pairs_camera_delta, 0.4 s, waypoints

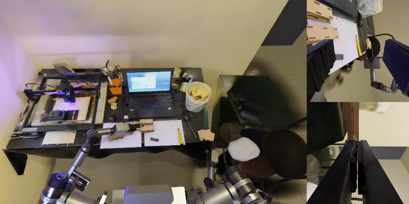R 438 304 1305, 25 -79 56, 1 -58 -81, 1. L -117 174 1213, 86 -5 51, 45 -39 -80, 60. Camera 1263, 1 -56 -83

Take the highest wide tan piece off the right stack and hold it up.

R: position x=+0 y=+4 z=-5 grip=-1 | L: position x=+0 y=+0 z=+0 rotation rx=+0.0 ry=+0.0 rz=-0.1 grip=+1
